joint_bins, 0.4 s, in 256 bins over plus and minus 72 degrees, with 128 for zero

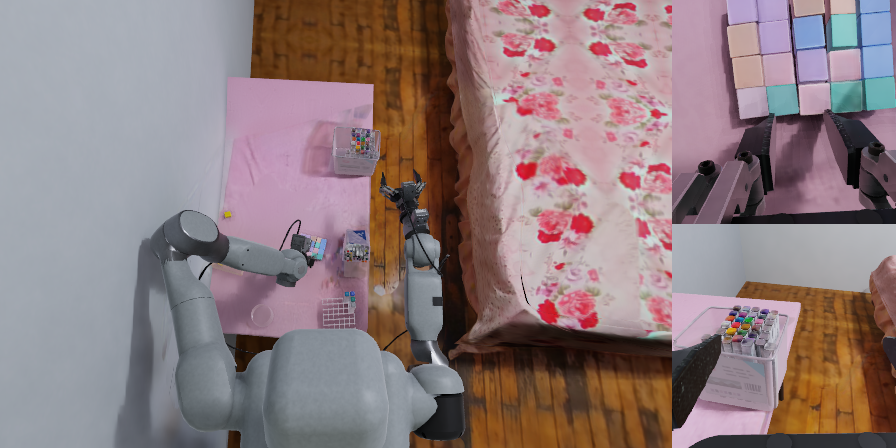R joints -57 80 32 95 8 -23 -10, 665 -219 261, 96 13 -25, 14 -99 0, 100. L joints -23 -70 112 -96 -137 -6 -36, 436 87 17, 31 -7 -95, -24 -97 0, 31. Camera 56 -6 1448, 34 -1 -94, 1 -100 2

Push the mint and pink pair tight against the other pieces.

128 128 128 128 128 128 128 255 119 130 125 118 123 132 122 184
